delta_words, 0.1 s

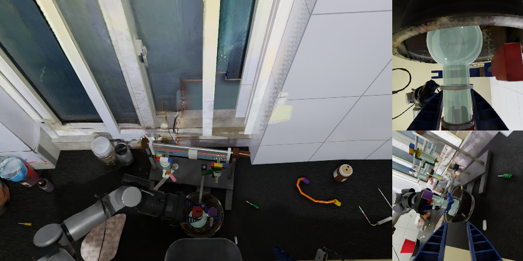R 258 1163 124, -67 19 72, 46 86 20, 26. L -12 1181 255, 86 51 -11, 12 0 99, 34. Camera 1316, -1 89 45, 100 2 0

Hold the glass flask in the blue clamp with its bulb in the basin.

R right 0 open 1 L right 2 down 1 away 3 tipaway 0 close 34
